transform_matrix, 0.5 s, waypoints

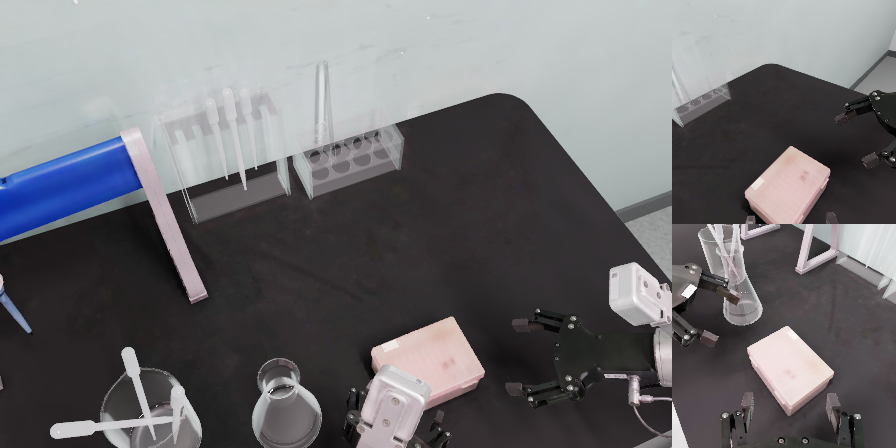R 378 -213 130, 47 73 -50, 84 -54 0, 70. L 367 -63 129, 62 -61 -51, -70 -71 0, 70. Camera 183 73 796, 53 -18 -83, -32 -95 0
right matrix: 0.266 0.841 0.471 0.378 0.420 -0.541 0.729 -0.213 0.868 0.004 -0.497 0.130; gripper: 0.070
left matrix: 0.361 -0.701 0.615 0.367 -0.353 -0.714 -0.605 -0.063 0.863 0.001 -0.505 0.129; gripper: 0.070

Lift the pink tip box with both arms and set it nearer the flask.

done
